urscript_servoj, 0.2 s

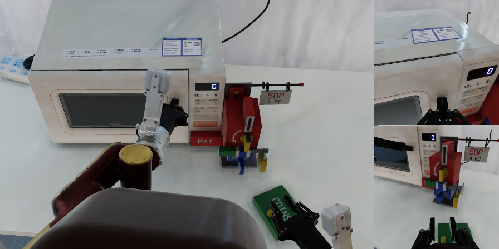R joints -28 44 -8 -115 32 -6 7, 420 -185 115, 85 50 -16, 50 -86 0, 25. L joints -31 18 41 -96 -44 31 37, 630 59 183, 93 -17 -31, -18 -98 0, 0. Camera -46 -22 939, 63 5 -78, 8 -100 0
servoj([-0.4807, 0.7616, -0.1403, -2.0108, 0.5551, -0.1029, 0.1142]) # right
rq_move(163) # right
servoj([-0.5480, 0.3121, 0.7143, -1.6826, -0.7650, 0.5413, 0.6443]) # left
rq_move(255) # left

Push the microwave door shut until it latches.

rq_move(162) # right
servoj([-0.5338, 0.3196, 0.7112, -1.7094, -0.7613, 0.5419, 0.6616]) # left
rq_move(206) # left
